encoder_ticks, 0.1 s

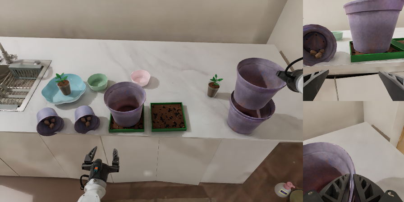R joints -33 -24 63 -74 94 51 -32, 603 -552 342, 80 -23 -55, -37 -92 -15, 3. L joints 108 -88 -88 -103 2 0 -1, 467 177 44, 99 -6 -15, -7 -100 -6, 75. Camera 3 1 877, 67 -3 -74, -3 -100 2
1668,1780,2765,1208,3120,2626,1683,3,3274,1049,1048,879,2075,2051,2040,75

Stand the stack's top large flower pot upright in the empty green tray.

1678,1768,2738,1162,3168,2611,1631,0,3258,1091,1048,880,2102,2065,2016,72
